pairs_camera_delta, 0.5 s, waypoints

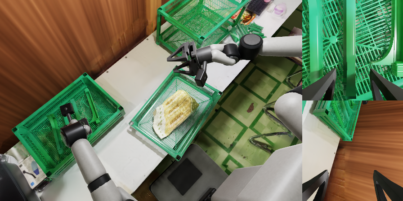R 80 -129 665, -90 19 39, -43 -45 -78, 63. L -303 117 801, -17 1 99, 91 -37 16, 47. Camera 861, 0 -40 -92

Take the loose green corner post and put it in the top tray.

R: position x=+0 y=+0 z=+0 rotation rx=+0.0 ry=+0.0 rz=-0.1 grip=+2 | L: position x=+5 y=-9 z=-80 rotation rx=+0.0 ry=-0.4 rz=-0.4 grip=+1
